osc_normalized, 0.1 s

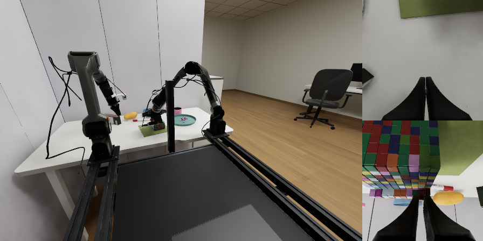R 288 23 85, 71 9 -70, -12 99 0, 6. L 315 238 135, -1 -26 -97, -100 -5 3, 0. Camera -613 165 442, 85 -34 -39, -37 -93 0

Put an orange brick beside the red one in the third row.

[0.000, 0.000, 0.000, 0.000, 0.000, 0.000, 0.92, 0.000, 0.000, 0.000, 0.000, 0.000, 0.000, 1.00]
